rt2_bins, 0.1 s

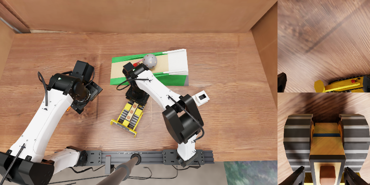R 262 -20 77, -24 11 -96, -47 -88 1, 42. L 256 190 170, 11 5 -99, 77 -64 6, 87. Camera 53 -33 850, 33 0 -95, -1 -100 0

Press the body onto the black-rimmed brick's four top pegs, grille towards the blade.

0 129 128 130 129 126 128 133 129 135 128 130 128 130 0
